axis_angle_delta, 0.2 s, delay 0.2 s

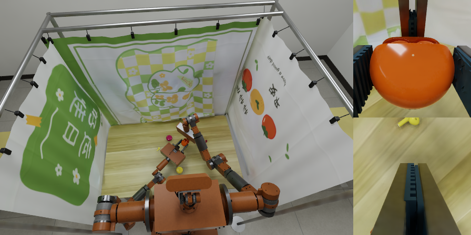R 500 -78 133, 8 -13 -99, -71 -71 4, 0. L 462 -37 138, 68 -73 -6, -73 -68 2, 48. Camera -118 41 1395, 54 -3 -84, -8 -100 -2

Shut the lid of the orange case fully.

right position: -0.3 0.5 1.7; rotation: 0.82 0.01 0.57 0.4
left position: 0.2 0.0 0.7; rotation: -0.59 -0.78 -0.21 0.6; gripper: 0.6
